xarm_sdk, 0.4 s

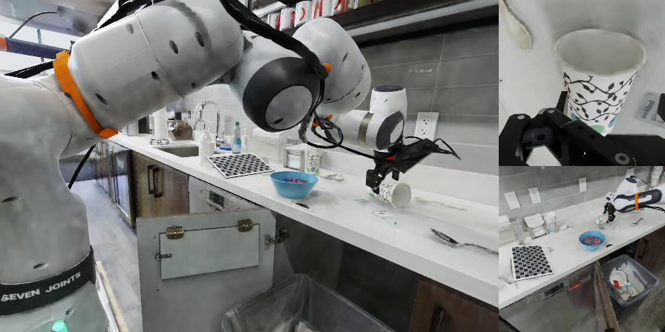R 876 -126 64, 48 8 -87, -85 28 -45, 88. Camera 14 -430 290, 63 74 -21, 77 -64 3
arm.set_servo_cartesian([875.6, -126.3, 64.4, -152.9, 11.5, -102.5])
arm.set_gripper_position(850)

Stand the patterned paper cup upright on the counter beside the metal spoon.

arm.set_servo_cartesian([896.8, -134.1, 45.7, -150.1, 11.3, -100.8])
arm.set_gripper_position(849)
